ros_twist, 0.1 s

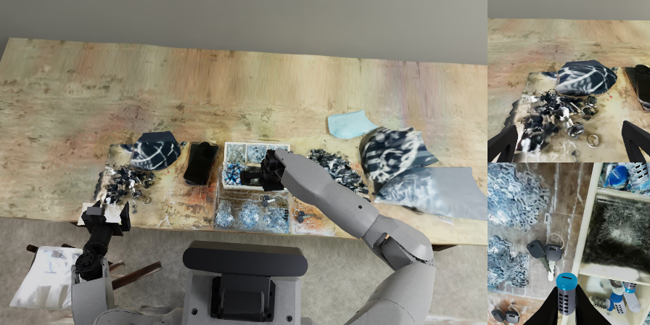R 494 -64 80, -7 7 -100, 98 17 -6, 14. L 367 427 174, 94 -2 -34, -1 -100 3, 89. Camera 73 3 1331, 37 2 -93, 7 -100 1

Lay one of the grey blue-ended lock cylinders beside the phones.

right_twist: {linear: {x: -0.112, y: 0.281, z: -0.029}, angular: {x: 0.06, y: -0.04, z: 0.79}}
right_gripper: {position: 0.000}
left_twist: {linear: {x: 0.000, y: 0.000, z: 0.000}, angular: {x: 0.00, y: 0.00, z: 0.00}}
left_gripper: {position: 0.089}
